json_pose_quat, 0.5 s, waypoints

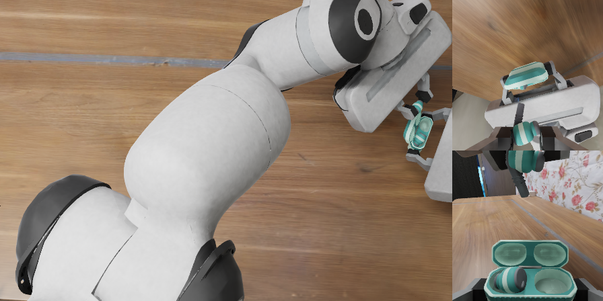R 539 -321 112, 38 81 -45, 91 -42 0, 61. L 553 -286 209, -44 -60 -66, 73 -67 12, 22. Camera 154 1 1008, 37 0 -93, 0 -100 0
{"right": {"position": [0.539, -0.321, 0.112], "rotation": [0.281, -0.719, -0.458, -0.441], "gripper": 0.061}, "left": {"position": [0.553, -0.286, 0.209], "rotation": [0.214, 0.845, 0.343, -0.350], "gripper": 0.022}}

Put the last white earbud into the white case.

{"right": {"position": [0.540, -0.320, 0.112], "rotation": [0.281, -0.720, -0.456, -0.440], "gripper": 0.054}, "left": {"position": [0.561, -0.314, 0.187], "rotation": [0.214, 0.762, 0.443, -0.422], "gripper": 0.018}}
